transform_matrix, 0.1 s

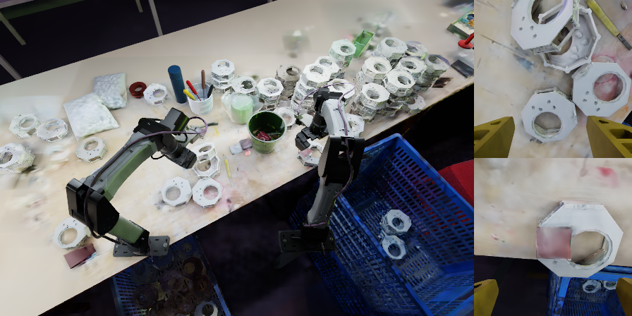R 369 -362 125, -3 0 -100, 53 -85 -2, 93. L 273 146 190, 21 -14 -97, -55 -84 0, 59. Camera -183 -30 979, 50 -2 -87, -4 -100 1
right matrix: 0.846 0.533 -0.034 0.369 0.533 -0.846 0.002 -0.362 -0.028 -0.020 -0.999 0.125; gripper: 0.093
left matrix: 0.811 -0.548 0.206 0.273 -0.531 -0.836 -0.135 0.146 0.246 0.000 -0.969 0.190; gripper: 0.059

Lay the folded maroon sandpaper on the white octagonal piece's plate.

right matrix: 0.846 0.533 -0.014 0.366 0.533 -0.846 0.006 -0.361 -0.009 -0.013 -1.000 0.138; gripper: 0.094
left matrix: 0.811 -0.548 0.204 0.272 -0.532 -0.836 -0.134 0.146 0.244 0.000 -0.970 0.190; gripper: 0.060
